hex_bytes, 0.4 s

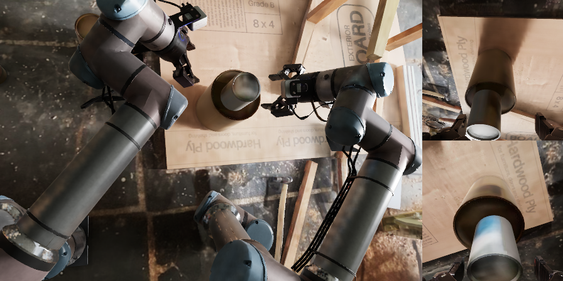R 380 759 266, -45 88 15, -31 0 -95, 87. L 157 724 310, 60 80 0, -10 7 99, 88. Camera 1118, 27 95 15, 96 -27 0

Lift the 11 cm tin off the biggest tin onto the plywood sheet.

8008008008008008000166177DFAE996770CA6F000
